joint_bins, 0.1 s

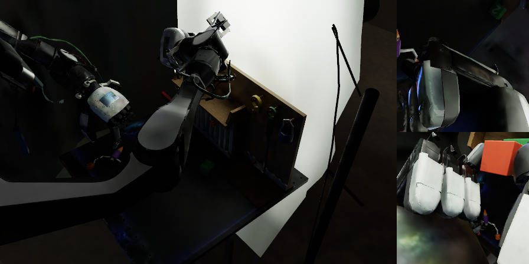R joints 7 -96 106 -122 54 -21, 594 62 254, 42 8 -90, 17 -98 -1, 28, tips 37 97 65, 38 43 71, 24 73 2, 39 70 -12, 51 69 -27. L joints 45 -48 65 65 -45 8, 341 172 53, -38 -17 -91, 45 -89 -3, 51, tips 9 -114 89, 9 -38 90, 14 -77 23, 30 -77 13, 48 -76 3. Camera 55 -595 775, 47 58 -67, 77 -63 0

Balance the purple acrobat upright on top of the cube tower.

128 127 131 129 129 127 0 128 128 128 128 128 128 128 128 128 128 128 128 128 128 128 128 129 128 128 129 128 149 128 128 128 128 128 128 128 128 128 128 128 128 128 128 128
